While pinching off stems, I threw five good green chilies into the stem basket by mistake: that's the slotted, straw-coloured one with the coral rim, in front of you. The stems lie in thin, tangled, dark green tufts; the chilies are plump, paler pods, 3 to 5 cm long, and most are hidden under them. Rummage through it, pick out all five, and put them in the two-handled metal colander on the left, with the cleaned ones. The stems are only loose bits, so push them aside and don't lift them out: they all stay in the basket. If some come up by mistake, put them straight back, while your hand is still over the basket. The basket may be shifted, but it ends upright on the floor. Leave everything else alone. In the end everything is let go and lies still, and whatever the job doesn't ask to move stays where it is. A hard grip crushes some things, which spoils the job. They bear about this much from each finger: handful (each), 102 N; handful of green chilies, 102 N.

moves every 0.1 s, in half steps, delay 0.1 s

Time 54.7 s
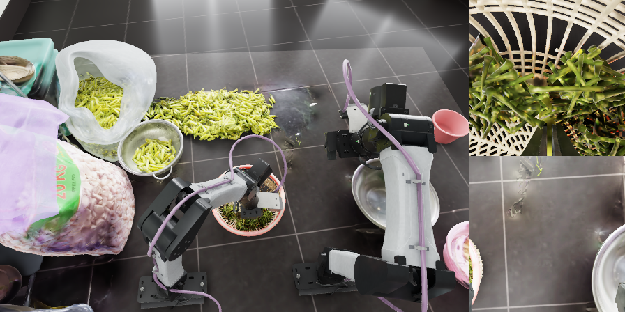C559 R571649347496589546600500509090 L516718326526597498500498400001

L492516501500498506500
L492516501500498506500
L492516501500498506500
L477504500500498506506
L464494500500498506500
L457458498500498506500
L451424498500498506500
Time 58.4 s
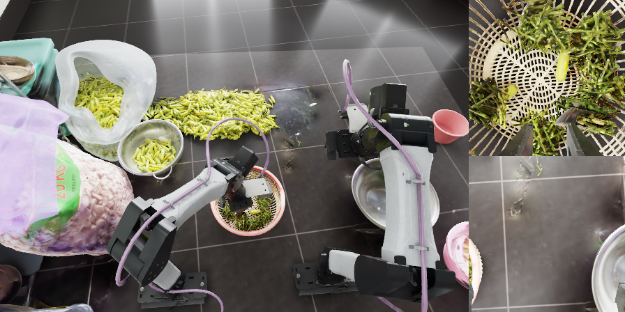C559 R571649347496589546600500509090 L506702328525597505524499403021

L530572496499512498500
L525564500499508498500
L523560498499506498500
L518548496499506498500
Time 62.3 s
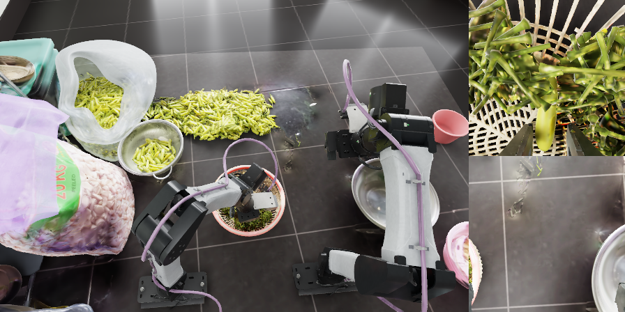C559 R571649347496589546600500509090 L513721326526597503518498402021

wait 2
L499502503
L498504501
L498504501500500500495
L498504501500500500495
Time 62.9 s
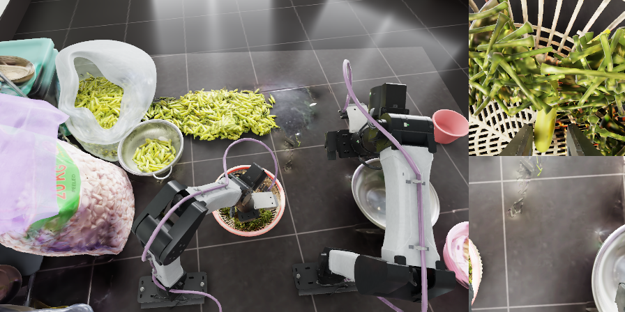C559 R571649347496589546600500509090 L513721326526596503518498402021

L498504501500500500492
L497504497501500502492
L497504497499500503493
L494504496499500503495
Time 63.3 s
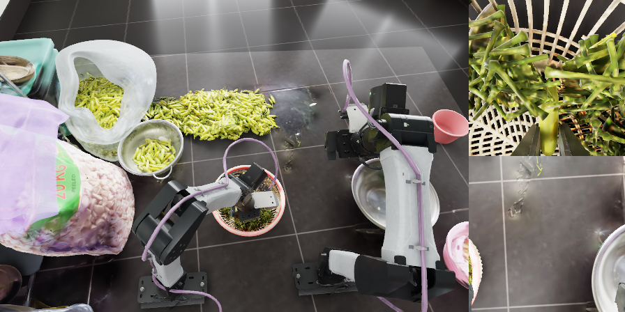C559 R571649347496589546600500509090 L514721327527596504518499402011

L494504494497500503495
L494504494497500503495
L494504494497500503495
L495504493496500501495
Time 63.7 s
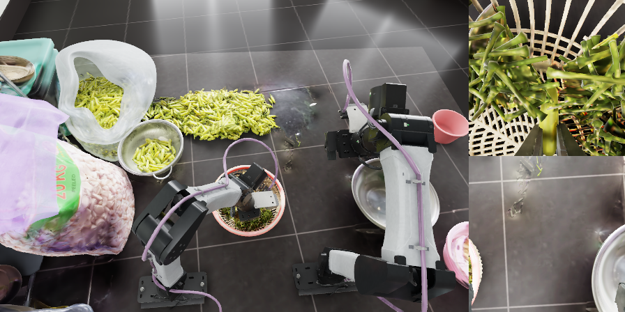C559 R571649347496589546600500509090 L514721327527596505518500402008

L495502493496500501495
L495504493496500501506
L485488493
L475474490
L466436489
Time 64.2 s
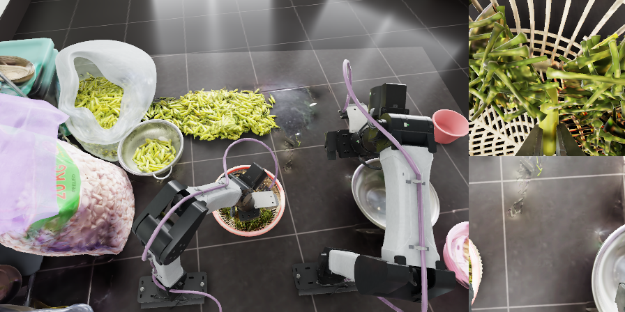C559 R571649347496589546600500509090 L513721327527596504519499402008

L461400491498498501500
L471360508505480496500
L483336525508464493500
L477348542511450494500
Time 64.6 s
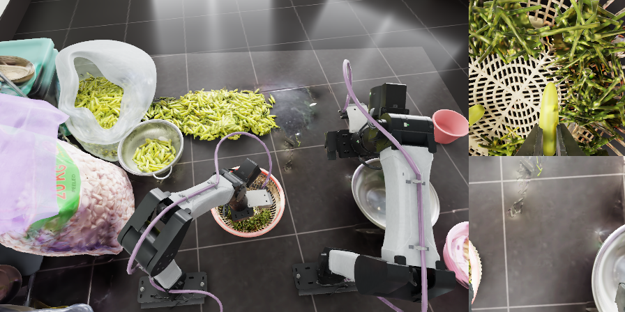C559 R571649347496589546600500509090 L507710324523597501523495403008

L459372553508442497500
L447414553506446500500
L447438553506454500500
L460450544510468499500
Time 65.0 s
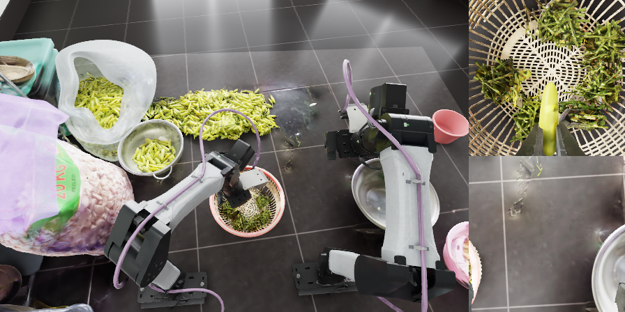C559 R571649347496589546600500509090 L502696331522597506547495412008

L476452540513478495500
L491456535515488495500
L501458532517494494500
L504458530517496494500
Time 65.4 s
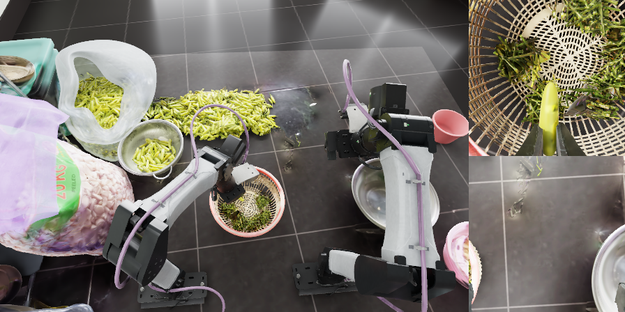C559 R571649347496589546600500509090 L497695333520598506556494418008

L506458528517496494500
L506458528517496494500
L506458530517496494500
L505462526515498495500
L502472518513498495500
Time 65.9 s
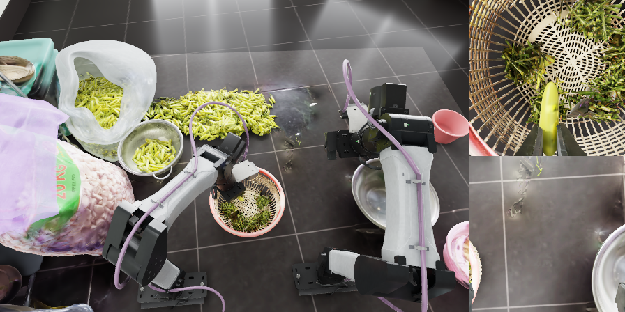C559 R571649347496589546600500509090 L497694334520598508557495418008

L501486508508500497500
L501496504
hold
L501504502
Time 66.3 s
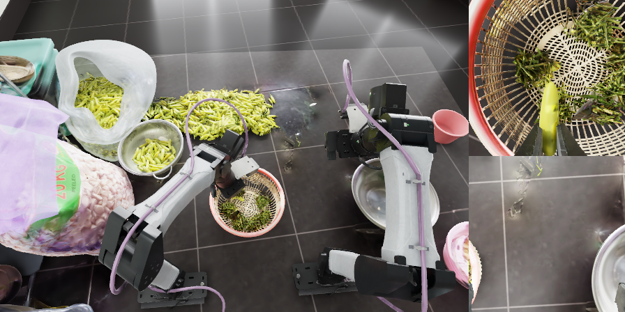C559 R571649347496589546600500509090 L497690336522597514558499418008

L501504502
hold
hold
L499504498
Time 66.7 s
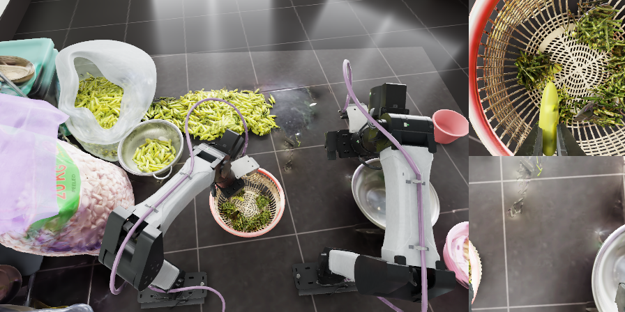C559 R571649347496589546600500509090 L498690337522596515558499418008

L499504498
L499504498
L499504498
L499504498
L501504497
L501504497
L501504497
L501504497
L501504497
L484500508
L469498520498498501500
L431492546498494501500
L404486564498492501500
L381482583497492499500
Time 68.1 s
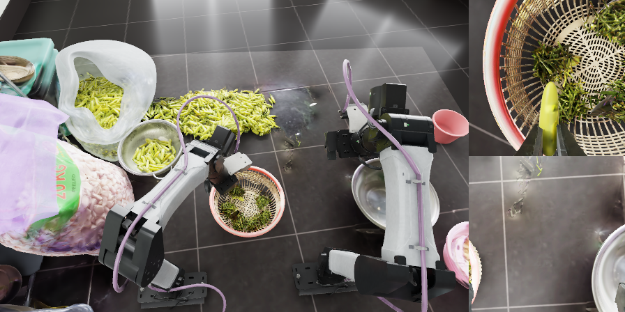C559 R571649347496589546600500509090 L490690342520597515561499421008

L374482587497496499500
L371490586497498499500
L374494581496500499500
L374494581497502499500
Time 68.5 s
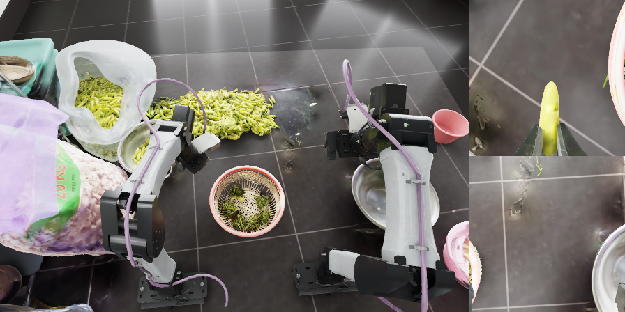C559 R571649347496589546600500509090 L467688358518597517569500428008

L374494583497502497500
L376506580497500497500
L377516578494498496500
L401550561492496496500
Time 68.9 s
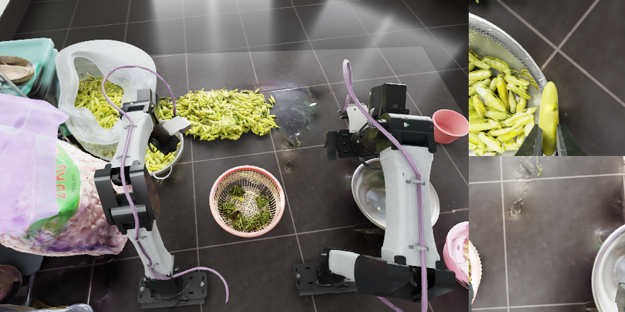C559 R571649347496589546600500509090 L446688373516597519572501431008

L420574550492496496500
L455592529494498496500
L471592525497496497500
L485576524
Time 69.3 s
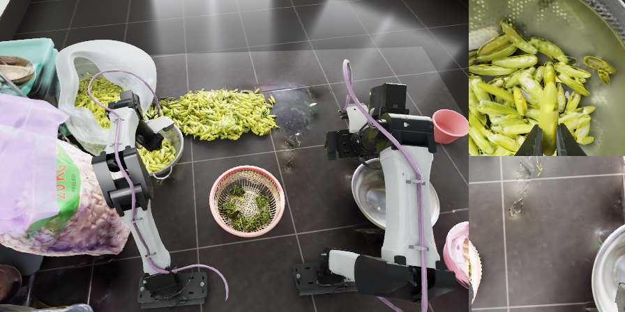C559 R571649347496589546600500509090 L429701382515598515576498435008

L488568519503496497500
L489552512
L492540507
L498524505501498496518
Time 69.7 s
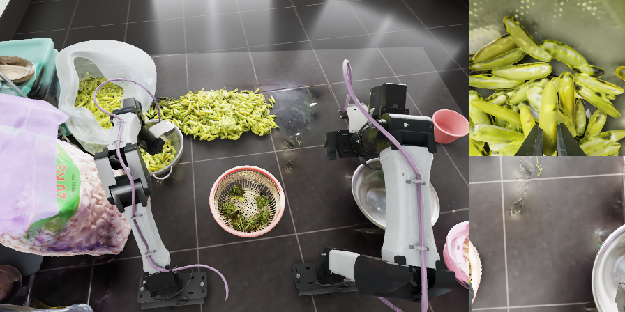C559 R571649347496589546600500509090 L427710384515598516576499435008

L503516503499498496518
L504514501499498496512
L506514498
L505514496
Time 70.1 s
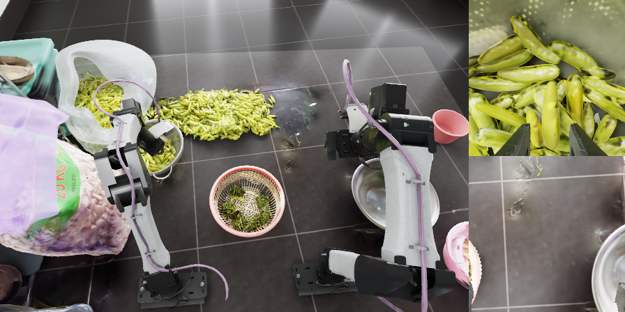C559 R571649347496589546600500509090 L426711385514597518577500436025

L506514494496500495500
L507512495496500495500
L505508496
L503504497
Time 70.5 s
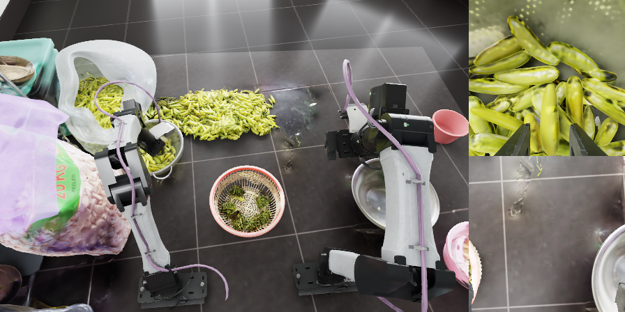C559 R571649347496589546600500509090 L426712385515597517577499436025

hold
hold
hold
hold
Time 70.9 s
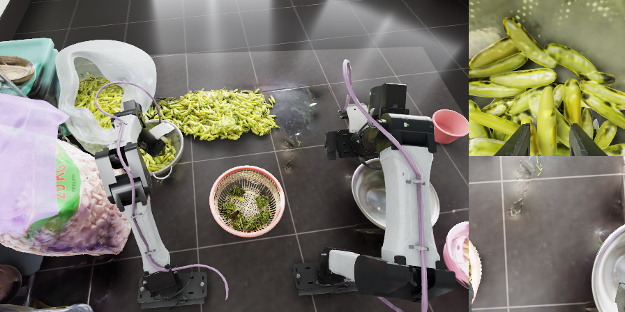C559 R571649347496589546600500509090 L427713385516597517576498436025

L503480497501506502500
L507462495499514504500
L521418488500532506500
L533376486502550512500
L564360465503570516500
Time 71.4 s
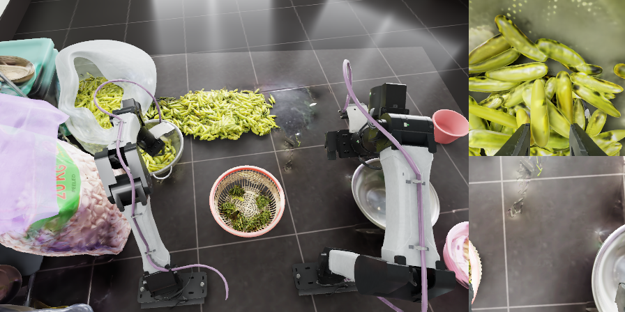C559 R571649347496589546600500509090 L427709384517598514573497431025

L599358439503586520500
L632388411501592521500
L643416401501590521500
L642454392499586522500
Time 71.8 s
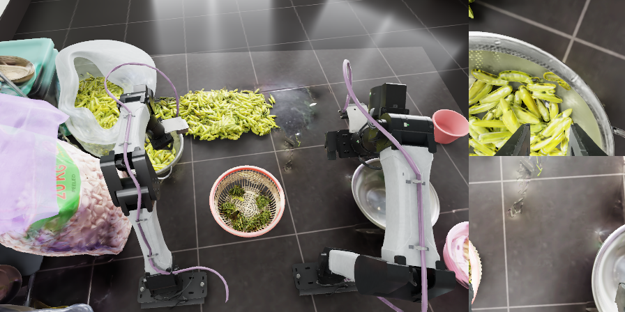C559 R571649347496589546600500509090 L443692377516598509541501409025

L635476401502580523500
L631482409504578522500
L630478418509576520500
L630474424513574519500
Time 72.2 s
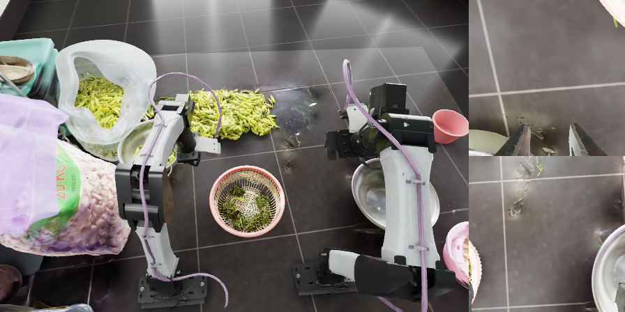C559 R571649347496589546600500509090 L465691361512599498504498400025

L629474422512572517500
L628484423512570517500
L623496422510570516500
L596530436509558514500
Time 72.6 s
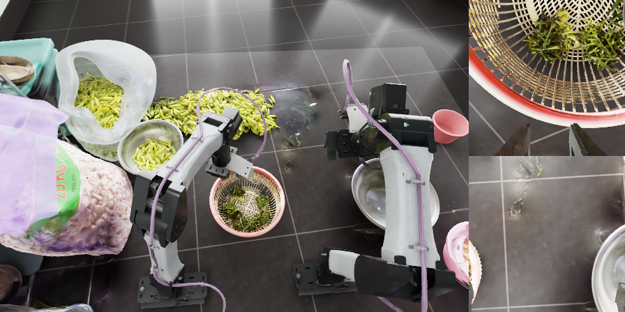C559 R571649347496589546600500509090 L490690347504600497465498406025

L571558454510546511500
L541580477510530509500
L523586498511520507500
L515576512511512502500
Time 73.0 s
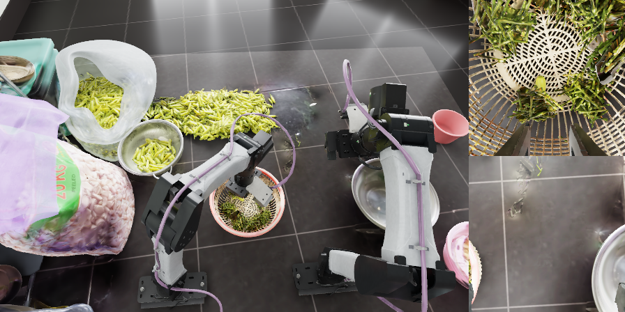C559 R571649347496589546600500509090 L504700335497600496440495420025

L512564515511510502500
L510540518511506500500
L510524516511506500500
L506510511509506501500
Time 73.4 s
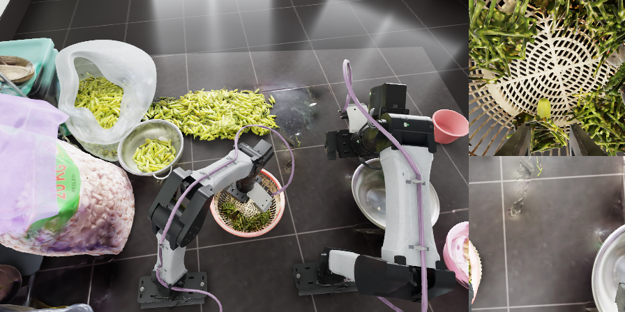C559 R571649347496589546600500509090 L505710336497600497439496421025

L502504506507506502500
L499502503506506504500
L498502501506506504500
L497502499504506505500
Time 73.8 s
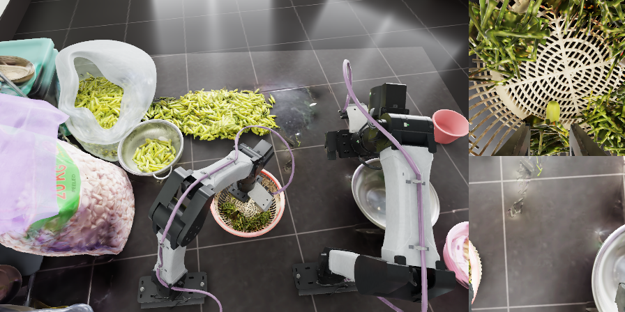C559 R571649347496589546600500509090 L506711337498600499438498421025

L497502499504506505500
L497500499503504503500
hold
hold
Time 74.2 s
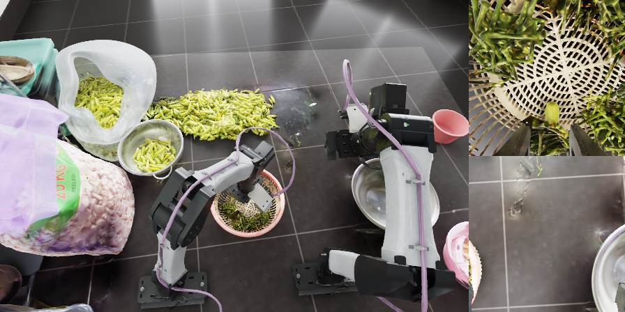C559 R571649347496589546600500509090 L506712337497600500437498422025

L501496502
L503496501
L503496501
L503496501
L500506500
L499516498
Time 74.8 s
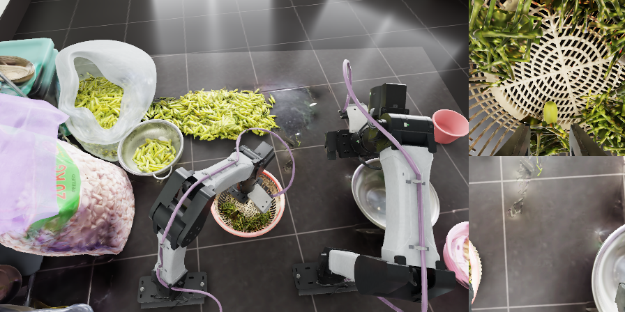C559 R571649347496589546600500509090 L505712337496600500437498423025

L497526497
L497532499
L501534502
L502536506
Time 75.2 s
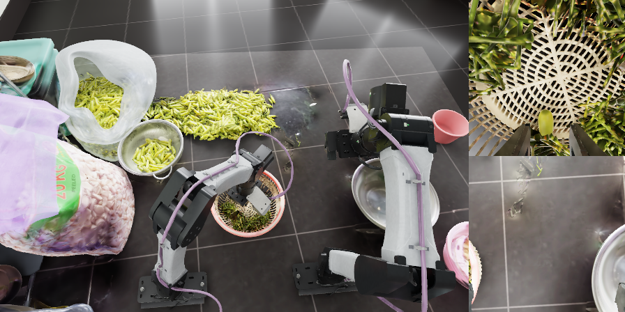C559 R571649347496589546600500509090 L505715336496600501437498423025

L499536504
L496536506
L492528507
L489522510
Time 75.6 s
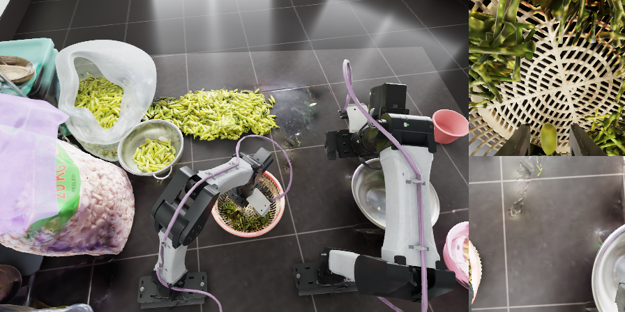C559 R571649347496589546600500509090 L505719336497600502436499423025

L488518508
L484516510
L485516505
L488514502
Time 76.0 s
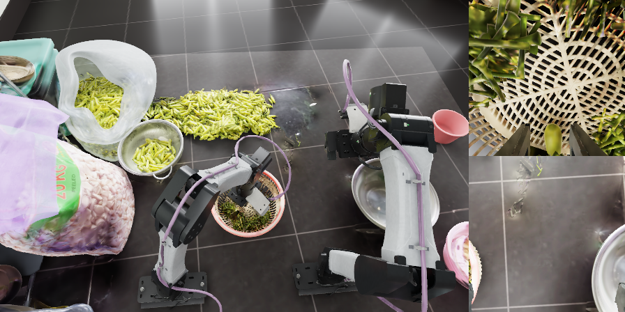C559 R571649347496589546600500509090 L505720338497600502436500424025

L491514499
L491514499
L491514499
L491514499
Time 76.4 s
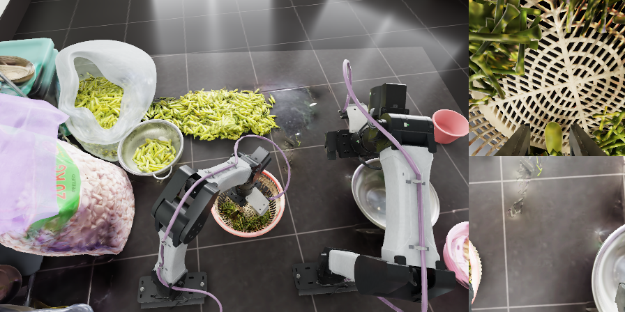C559 R571649347496589546600500509090 L504720338497600502435500424025

L491512499
L494508500
hold
hold
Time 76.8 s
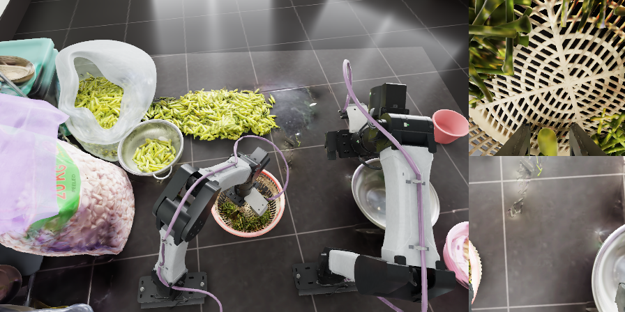C559 R571649347496589546600500509090 L503721338496600501436498423025

hold
L500502500
L500502500500500500495
L500502500500500500495
L499502498500500500492
L499502498498500501492
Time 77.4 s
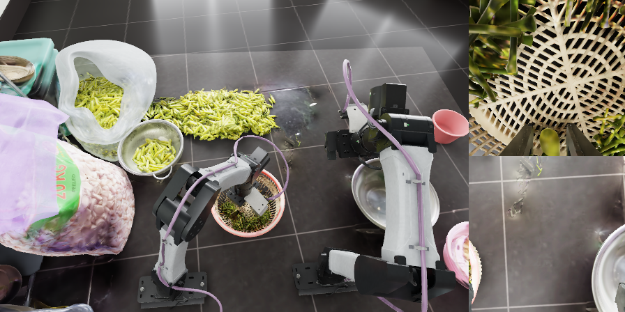C559 R571649347496589546600500509090 L503721338497600501436499423020

L499502496498500501492
L496502495496500501494
L495502493496500501494
L495502493497500503495
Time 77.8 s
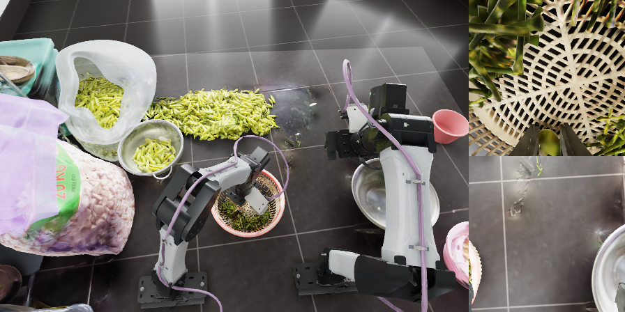C559 R571649347496589546600500509090 L504721339497600502436500423012

L495502493497500503495
L495502493497500503495
L495502493497500503495
L504492486497500503506
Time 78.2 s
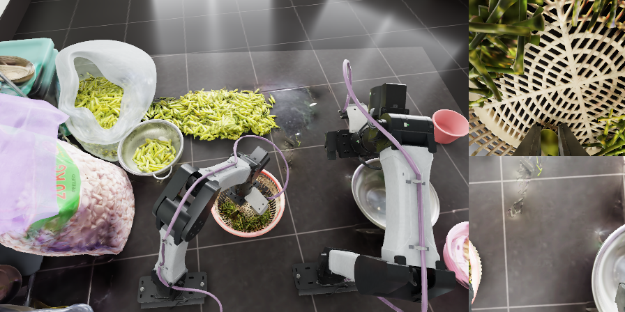C559 R571649347496589546600500509090 L504721339497600502436500423010

L514484480
L514452478
L515420488
L513390502499482485500
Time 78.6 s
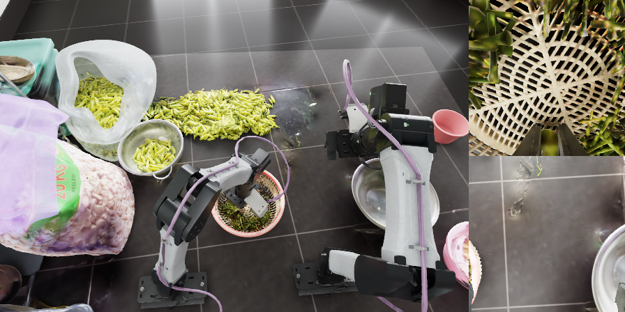C559 R571649347496589546600500509090 L503721336494600498436495423010

L510370511499466473500
L505364507495450462500
L496366508491440457500
L501384504491444457500
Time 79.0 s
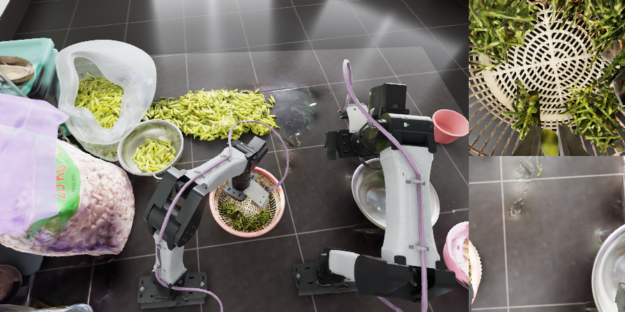C559 R571649347496589546600500509090 L502707336502600493448495415010

L508398499490450461500
L516416498495464468500
L520428502501474472500
L521440505505484477500
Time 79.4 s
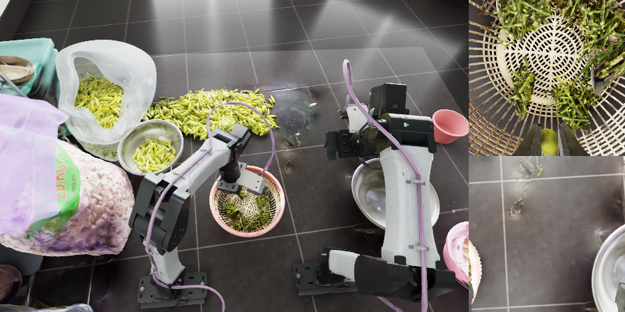C559 R571649347496589546600500509090 L500697336517598487469493405010

L520448510509490482500
L519454512512494485500
L520454514514496485500
L518456515514496486500
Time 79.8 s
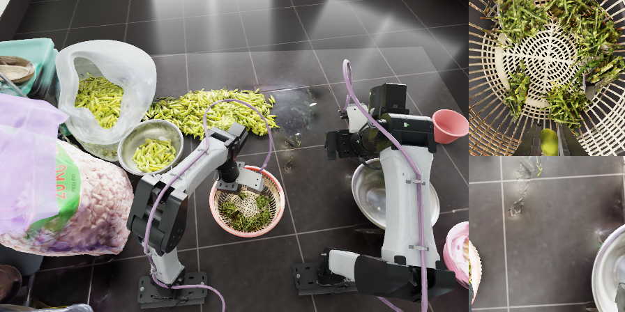C559 R571649347496589546600500509090 L500696335520597485473491404010

L519456517514496486500
L516460516513496489500
L513474512509498490500
L507492508505500496500
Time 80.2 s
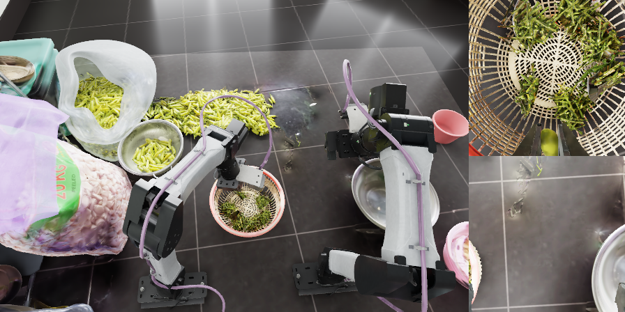C559 R571649347496589546600500509090 L502691336524596490474497404010

L504502505
L501504504
L501504502
L501504502
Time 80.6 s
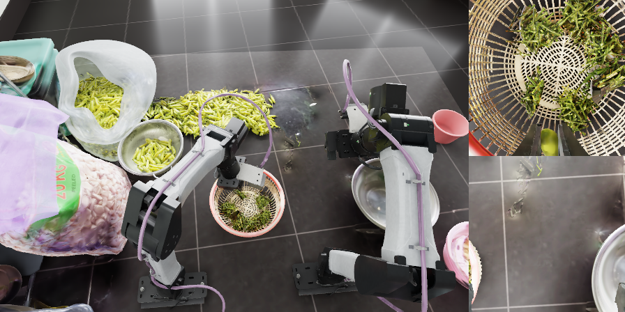C559 R571649347496589546600500509090 L502690336526596491474498403010

L500504500
L500504500
L500504500
L500504500
L498504501
L498504501
L498504501
L500504500
L498504501
L498504501
L498504501
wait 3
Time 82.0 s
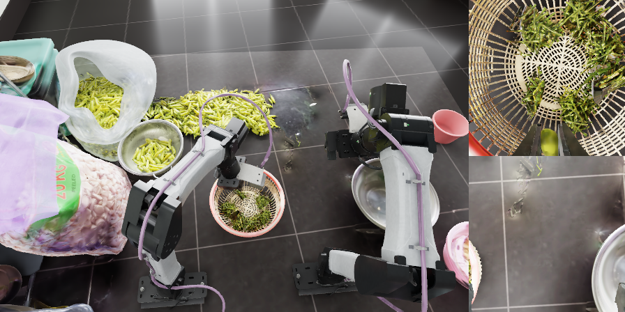C559 R571649347496589546600500509090 L502690337526596491474498403010

hold
L484498508500494500500
L470496517500490500500
L432490537500478500500
L400484554500468500500
L373484566498460501500
L363486570498456501500
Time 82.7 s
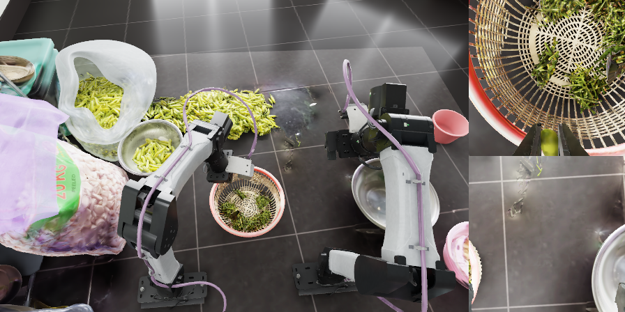C559 R571649347496589546600500509090 L491689344527596496488499401010

L361494568496456501500
L362500566494458502500
L360502566494458502500
L360502566494458502500
